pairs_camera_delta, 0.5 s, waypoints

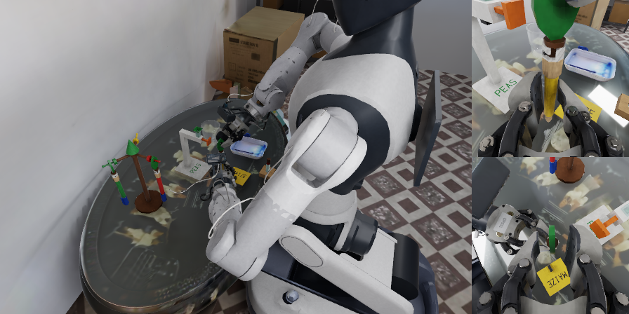R -53 -51 1091, -71 69 11, -48 -60 63, 30. L -56 19 1146, -9 -66 75, 99 -11 3, 15. Camera 958, 0 -72 -69

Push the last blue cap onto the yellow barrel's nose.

R: position x=+29 y=-28 z=+1 rotation rx=+0.5 ry=+0.9 rz=-0.1 grip=+6 | L: grip=-15
